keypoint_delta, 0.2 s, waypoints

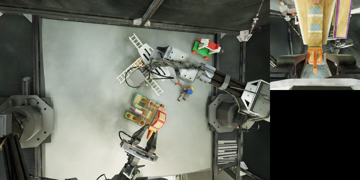R 217 648 84, 2 100 -1, 66 -2 -75, 16. L 199 548 -169, 46 0 89, -89 0 46, 31. Camera 711, 24 97 -4, 97 -24 0

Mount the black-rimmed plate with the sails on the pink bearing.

R498463506509500481487500504 L500500500527500486472500515
